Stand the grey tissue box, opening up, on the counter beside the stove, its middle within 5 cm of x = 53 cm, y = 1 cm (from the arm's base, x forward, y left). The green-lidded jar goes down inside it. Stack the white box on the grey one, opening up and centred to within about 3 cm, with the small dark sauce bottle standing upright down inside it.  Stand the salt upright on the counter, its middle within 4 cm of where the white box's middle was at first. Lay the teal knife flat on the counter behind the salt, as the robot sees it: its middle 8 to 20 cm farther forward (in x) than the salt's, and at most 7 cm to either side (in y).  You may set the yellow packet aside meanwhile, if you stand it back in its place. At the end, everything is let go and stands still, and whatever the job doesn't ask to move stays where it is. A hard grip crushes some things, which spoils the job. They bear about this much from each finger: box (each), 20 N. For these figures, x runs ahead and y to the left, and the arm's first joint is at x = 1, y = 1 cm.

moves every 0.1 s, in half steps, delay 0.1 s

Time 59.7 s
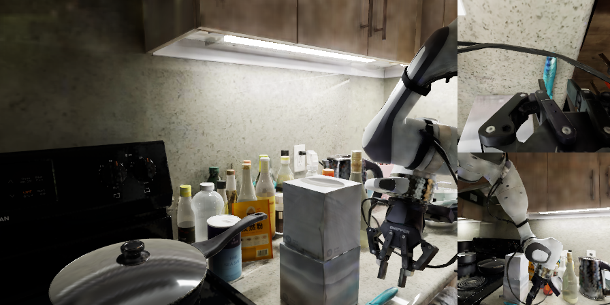C507 R582590398470593477558499419036e609445330

R491542495
R494530498
R496520501
R498514501
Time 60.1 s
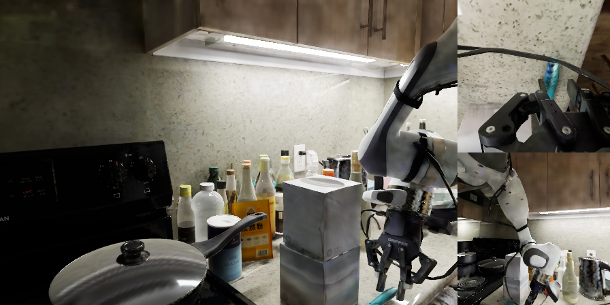C507 R581596397471593477559498419036e607447334

R497510503
R497508503
R497506503
R498506501
R498506501
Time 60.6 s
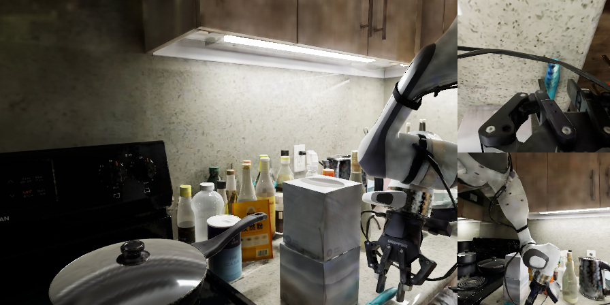C507 R580597397471593477559498419036e606447334

R500506500
R501506498
R504504499
R504500499
